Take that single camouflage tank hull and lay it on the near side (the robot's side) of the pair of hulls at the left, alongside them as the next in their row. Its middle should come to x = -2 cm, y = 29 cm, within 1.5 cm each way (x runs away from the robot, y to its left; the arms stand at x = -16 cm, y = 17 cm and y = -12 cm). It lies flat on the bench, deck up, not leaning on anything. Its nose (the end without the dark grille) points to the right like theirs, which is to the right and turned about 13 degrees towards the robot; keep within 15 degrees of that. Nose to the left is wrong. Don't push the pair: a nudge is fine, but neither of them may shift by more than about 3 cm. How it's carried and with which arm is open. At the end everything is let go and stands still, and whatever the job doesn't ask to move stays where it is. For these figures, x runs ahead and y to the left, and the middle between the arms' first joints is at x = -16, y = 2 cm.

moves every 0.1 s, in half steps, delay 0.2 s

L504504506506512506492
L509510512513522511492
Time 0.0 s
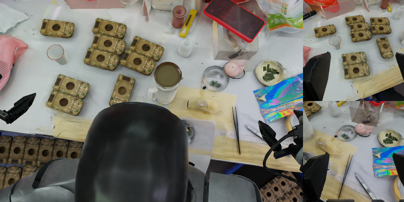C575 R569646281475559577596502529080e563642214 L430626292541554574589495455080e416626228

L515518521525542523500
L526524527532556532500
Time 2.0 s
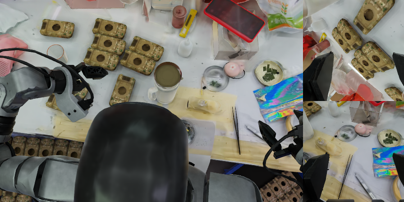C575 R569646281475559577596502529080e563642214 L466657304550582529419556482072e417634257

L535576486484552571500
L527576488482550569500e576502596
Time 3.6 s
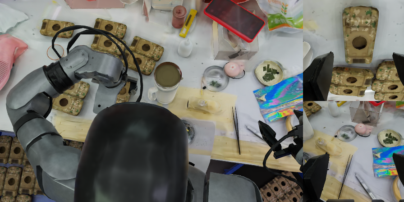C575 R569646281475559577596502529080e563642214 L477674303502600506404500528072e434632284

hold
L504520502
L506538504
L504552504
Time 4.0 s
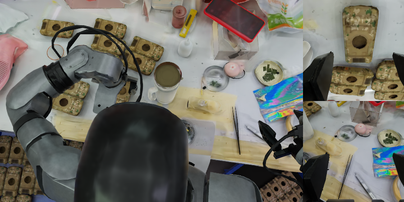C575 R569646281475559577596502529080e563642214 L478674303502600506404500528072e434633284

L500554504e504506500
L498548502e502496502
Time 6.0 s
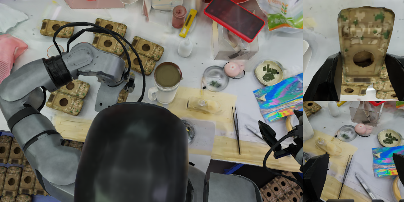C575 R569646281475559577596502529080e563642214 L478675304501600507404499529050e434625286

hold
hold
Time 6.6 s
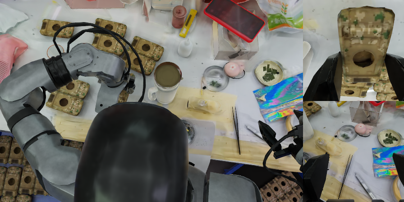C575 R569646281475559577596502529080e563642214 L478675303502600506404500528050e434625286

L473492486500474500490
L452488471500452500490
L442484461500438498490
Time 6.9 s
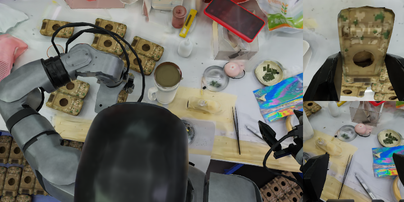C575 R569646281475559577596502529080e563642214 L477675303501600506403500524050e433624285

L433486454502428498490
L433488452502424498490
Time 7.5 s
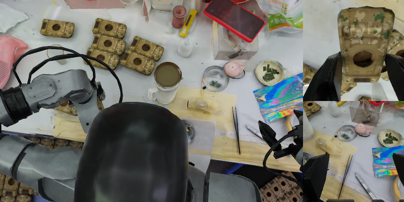C575 R569646281475559577596502529080e563642214 L458672293496600506408499461050e419615266

L427516452500422498490
L425522452498422498490
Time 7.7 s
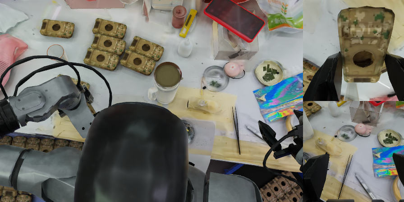C575 R569646281475559577596502529080e563642214 L451671290495600506420499439050e417609258

L429532458498430498490
L434538464496438498490
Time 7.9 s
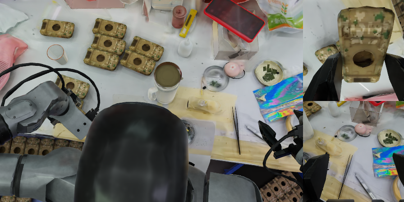C575 R569646281475559577596502529080e563642214 L444672286494600505437500422050e417604252

L450548475496458498490
L459554484496470502490
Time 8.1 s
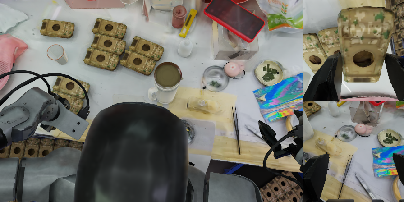C575 R569646281475559577596502529080e563642214 L439674284494600505454501411050e418601249

L475550489496486502490
L481542491496492504490
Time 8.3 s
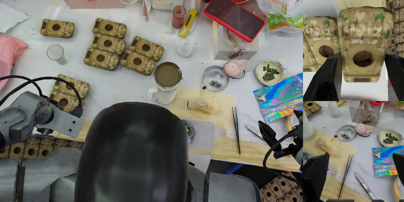C575 R569646281475559577596502529080e563642214 L435677283495600504464502407050e418601249

L485532491496498504490
L487526491
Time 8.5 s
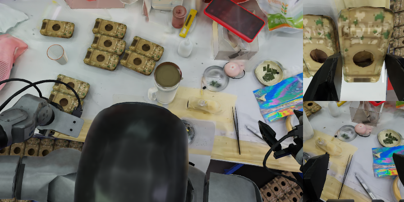C575 R569646281475559577596502529080e563642214 L434682282496600502470501405050e417604251

L488516493
L488510493
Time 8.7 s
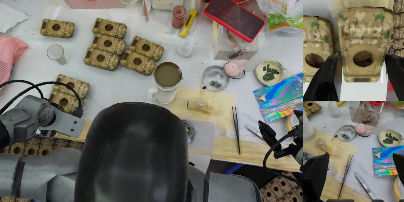C575 R569646281475559577596502529080e563642214 L434685282496600502471501404050e417605253

L490508493
L489506491
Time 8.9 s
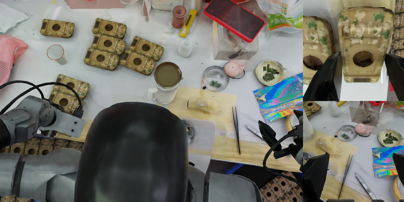C575 R569646281475559577596502529080e563642214 L434685282496600502471501404050e417606253

L491506488
L491506490
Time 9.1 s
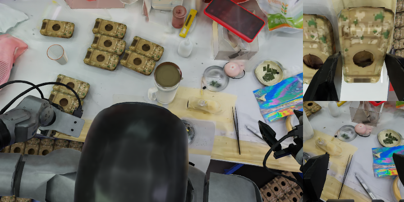C575 R569646281475559577596502529080e563642214 L433685283495600502471501404050e417606253

L493506490
L493506490
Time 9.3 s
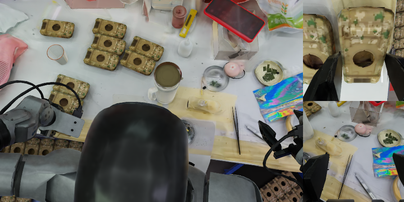C575 R569646281475559577596502529080e563642214 L433686283495600502470501404050e417606253

L496502496498500502514
L500500500498500502508
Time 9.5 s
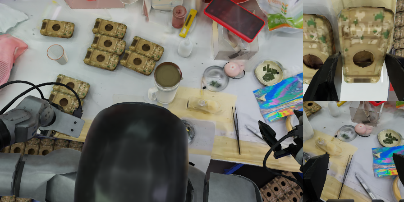C575 R569646281475559577596502529080e563642214 L433686283495600502470501404050e417606253

L500492500
L496484500
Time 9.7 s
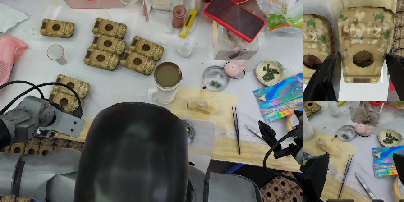C575 R569646281475559577596502529080e563642214 L433686283495600502471501404056e417606253

L490464499
L490450497
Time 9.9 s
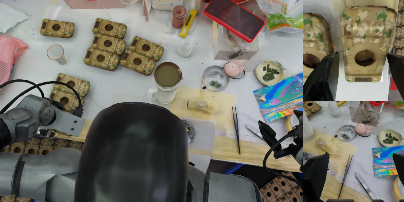C575 R569646281475559577596502529080e563642214 L433685283494600503471501404058e417606253

L484442499496502500522
L480440501496502498522
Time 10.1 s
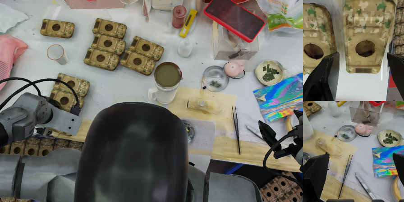C575 R569646281475559577596502529080e563642214 L431681284493600504471501404058e417603251

L478454503496502498512
L478466503
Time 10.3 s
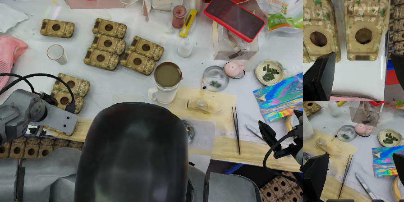C575 R569646281475559577596502529080e563642214 L430676284493600503471501404073e419600248

L488484499
L490492499
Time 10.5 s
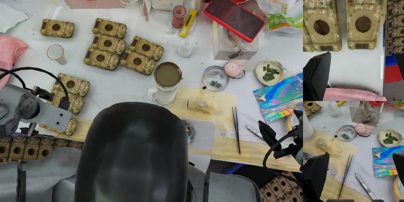C575 R569646281475559577596502529080e563642214 L428672285493600503470501405079e420598245

L494500494
L494502492
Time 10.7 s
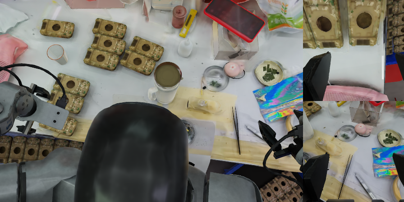C575 R569646281475559577596502529080e563642214 L428670286494600504469502405079e420598244

L494502494
L494502494
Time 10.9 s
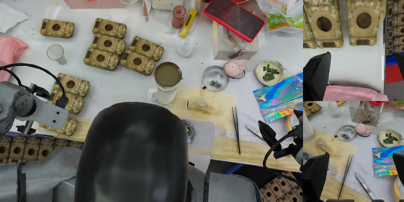C575 R569646281475559577596502529080e563642214 L428670286494600503470501405079e420598244

L494502496
L496500498
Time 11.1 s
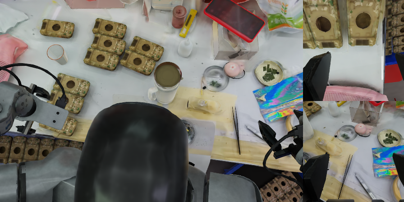C575 R569646281475559577596502529080e563642214 L428670285494600502470501405079e420598244

hold
hold
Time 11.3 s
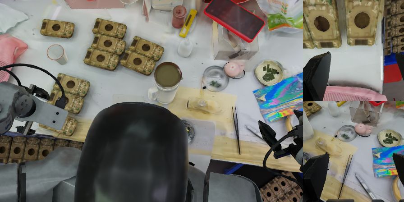C575 R569646281475559577596502529080e563642214 L427670285494600502470500405079e420598244

hold
hold
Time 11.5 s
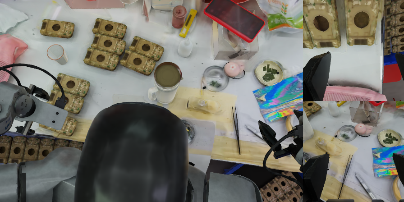C575 R569646281475559577596502529080e563642214 L427670285494600502470500405079e420598244

hold
hold
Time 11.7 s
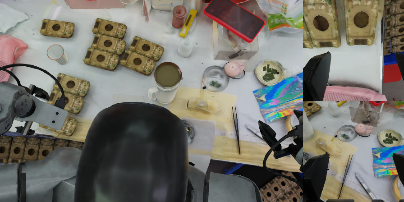C575 R569646281475559577596502529080e563642214 L427670285494600502470500405079e420598244

hold
hold
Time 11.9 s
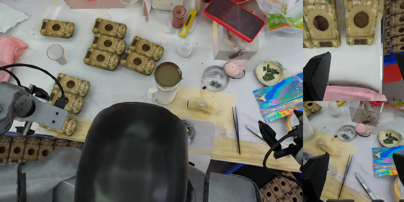C575 R569646281475559577596502529080e563642214 L427670285494600502470500405079e420598244

hold
hold
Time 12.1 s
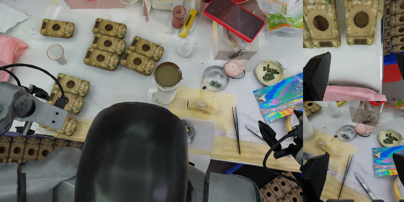C575 R569646281475559577596502529080e563642214 L427670285494600502470500405079e420598244

hold
hold
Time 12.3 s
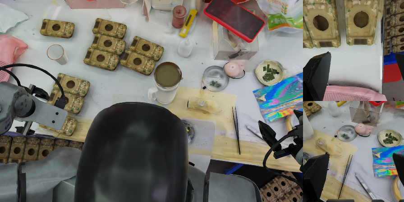C575 R569646281475559577596502529080e563642214 L427670285494600502470500405079e420598244

hold
hold
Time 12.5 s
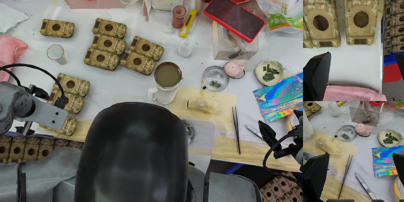C575 R569646281475559577596502529080e563642214 L427670285494600502470500405079e420598244

done
